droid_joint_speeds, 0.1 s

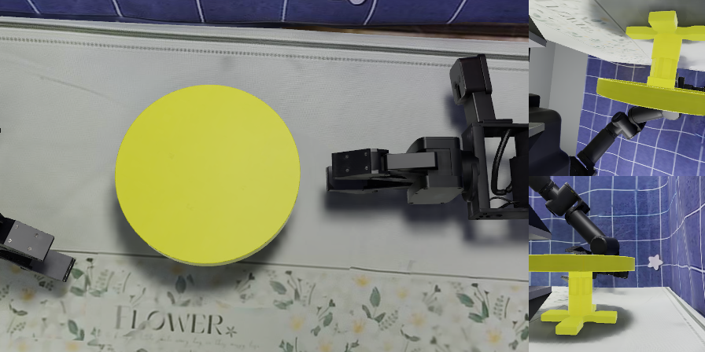R joints -31 -37 53 -66 -93 56 52, 353 -56 98, -1 100 1, 0 1 -100, 45. L joints -48 52 -89 -60 71 52 -100, 263 240 101, -32 -95 6, 14 2 99, 69. Camera 155 26 840, 25 0 -97, -1 -100 0

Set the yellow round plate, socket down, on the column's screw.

[-0.01, -0.05, 0.01, 0.01, 0.04, 0.01, 0.09, 0.57, 0.00, 0.00, 0.00, 0.00, 0.00, 0.00, 0.00, 0.35]
